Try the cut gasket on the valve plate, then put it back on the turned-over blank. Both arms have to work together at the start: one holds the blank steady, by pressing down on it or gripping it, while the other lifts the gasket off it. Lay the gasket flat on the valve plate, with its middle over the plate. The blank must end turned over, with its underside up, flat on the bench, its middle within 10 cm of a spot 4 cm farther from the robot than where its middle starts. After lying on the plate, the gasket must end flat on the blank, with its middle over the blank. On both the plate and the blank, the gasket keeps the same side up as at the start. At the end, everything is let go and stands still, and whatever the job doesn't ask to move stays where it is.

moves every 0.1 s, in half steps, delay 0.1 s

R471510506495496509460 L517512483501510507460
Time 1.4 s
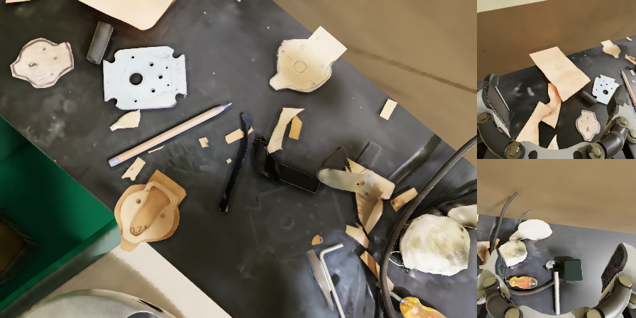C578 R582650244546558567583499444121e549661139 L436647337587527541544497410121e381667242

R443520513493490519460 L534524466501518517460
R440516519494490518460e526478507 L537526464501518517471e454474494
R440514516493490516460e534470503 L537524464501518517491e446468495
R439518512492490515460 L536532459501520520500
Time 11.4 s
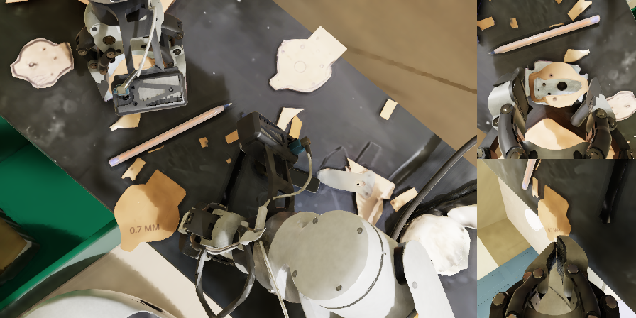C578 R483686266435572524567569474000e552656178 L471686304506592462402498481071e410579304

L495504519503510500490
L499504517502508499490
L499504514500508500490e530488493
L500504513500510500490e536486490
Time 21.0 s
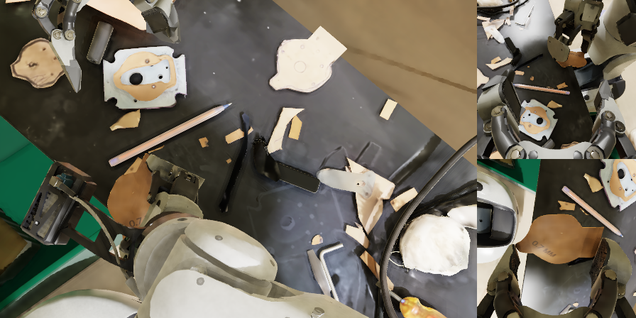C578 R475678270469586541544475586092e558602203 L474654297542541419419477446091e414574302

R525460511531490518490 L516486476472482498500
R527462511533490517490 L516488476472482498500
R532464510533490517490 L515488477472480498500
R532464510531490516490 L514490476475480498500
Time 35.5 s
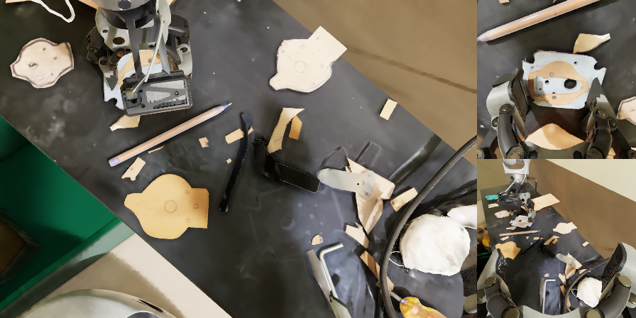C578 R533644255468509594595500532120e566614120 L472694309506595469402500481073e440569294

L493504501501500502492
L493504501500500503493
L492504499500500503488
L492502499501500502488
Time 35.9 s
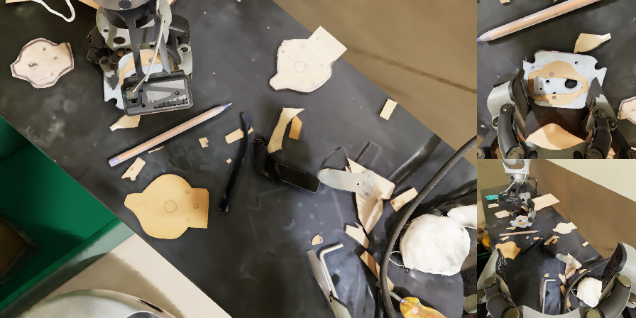C578 R533644255468509594595500532120e566614120 L472694309506595469402500482072e440569294

L492504499501500502488
L492504499
L493502501
L493502501
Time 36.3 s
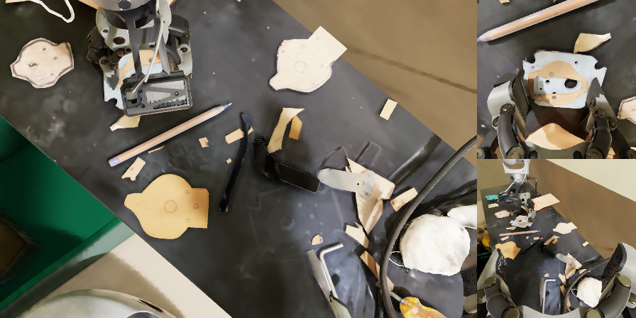C578 R533644255468509594595500532120e566614120 L472694309506595469402501482072e439568293

L493502501
L494502500
L494502500
L493502501
L493502501
L494502500
L494502500
L493502501
L493502501
L495486494
L496470485500502503490
L512450458500508500490
L520438434500514497490
L524456425500512497490
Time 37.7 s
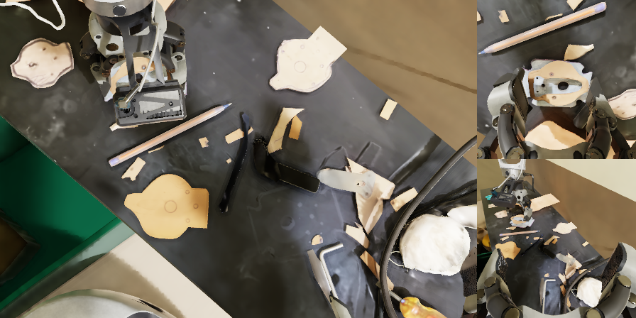C578 R533644255468509594595500532120e566614120 L471688303503595469401498485072e439563290

L523478428500510497490
L519488426500510497490e494478484
L516490450500506497490e491486492
L517494449499506498490
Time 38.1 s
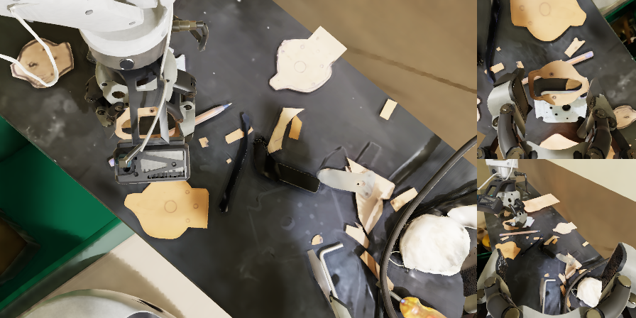C578 R533644255468509594595500532120e566614120 L474684290501595469400499492072e439557285

L518500443502508499490
L515500440499508498490
L514500454499506498490e503496495
L513498468
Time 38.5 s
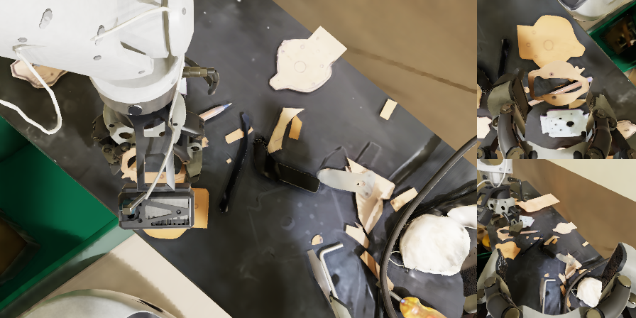C578 R533644255468509594595500532120e566614120 L476684279500595469400498496072e440555283

L511502473500504497490
L509506479500506497490
L509508479
L507508484499504498490
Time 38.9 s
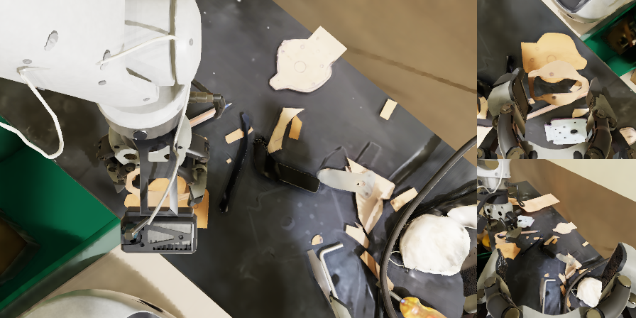C578 R533644255468509594595500532120e566614120 L477686275500595469400499499072e441556282

L508506485
L508504488500504500490
L508504488
L508504488
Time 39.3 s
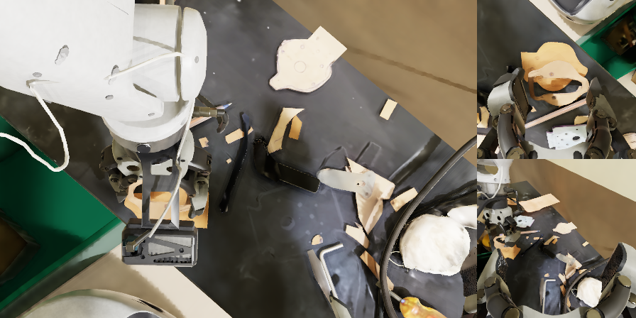C578 R533644255468509594595500532120e566614120 L477687272498595469400498501072e443557282

L508502491500502497490
L506498495
L506498498
L506498498
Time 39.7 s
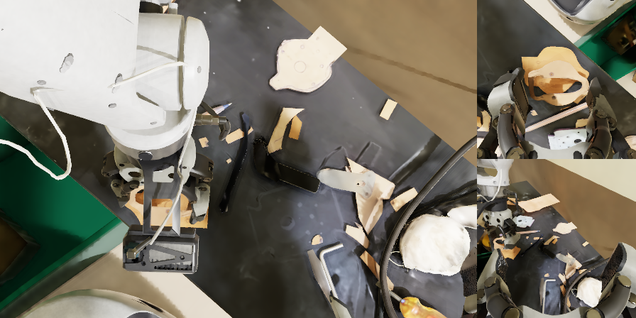C578 R533644255468509594595500532120e566614120 L478688271498595469400499502072e444557282

L506498498
L506498498
L504498499
hold
hold
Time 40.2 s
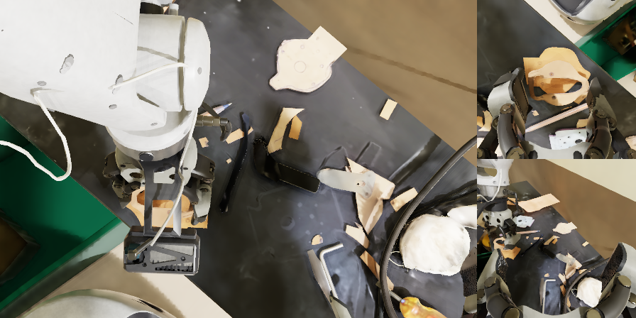C578 R533644255468509594595500532120e566614120 L478688271499595469400499502072e444557282

hold
L500512497
L499526493500502500490
L499528493
L500522497
L500516500
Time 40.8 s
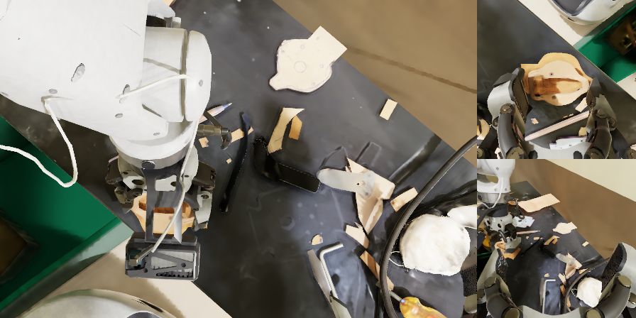C578 R533644255468509594595500532120e566614120 L478692270499595469400499503072e446559283

L500512500
L500506503500502500514
L500504503500502500512
L501502502500500500508
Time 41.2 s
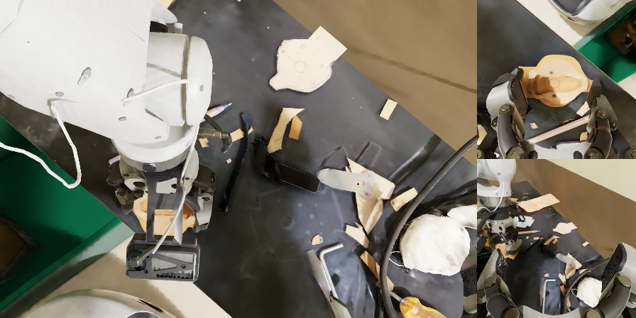C578 R533644255468509594595500532120e566614120 L478694270498595469400499504078e447561284

hold
hold
hold
L500478503497496500539
L498456501496492498539
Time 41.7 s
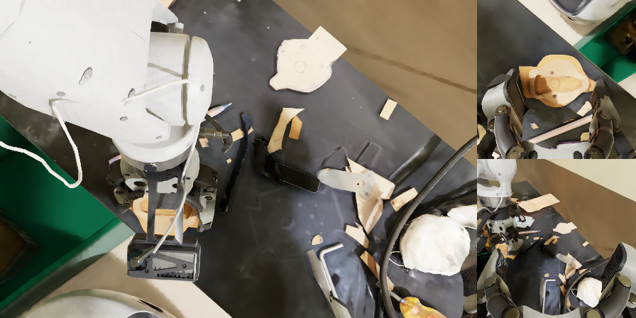C578 R533644255468509594595500532120e566614120 L478693270498595468400499503089e446561284

L495444509492482496526e438470510
L489444515486474496507e425476519
L485446523485470494500
L481450527488472495500
